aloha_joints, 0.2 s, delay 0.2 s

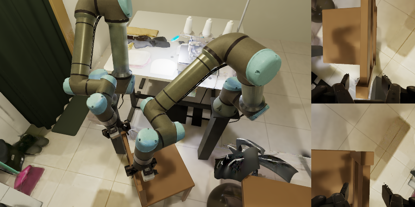R joints 214 -62 96 -135 -92 99, -477 98 78, -7 16 -98, -42 89 18, 60. L joints -92 -105 141 -122 -81 -207, -287 215 82, 8 -17 -98, -42 89 -18, 60. Camera -765 -1 959, 63 5 -78, 8 -100 0
[-1.599, -1.829, 2.459, -2.121, -1.406, -3.610, 0.69, 3.736, -1.080, 1.676, -2.349, -1.606, 1.734, 0.69]

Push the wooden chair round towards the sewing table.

[-1.589, -1.767, 2.493, -2.222, -1.404, -3.600, 0.69, 3.739, -1.046, 1.692, -2.397, -1.607, 1.737, 0.69]
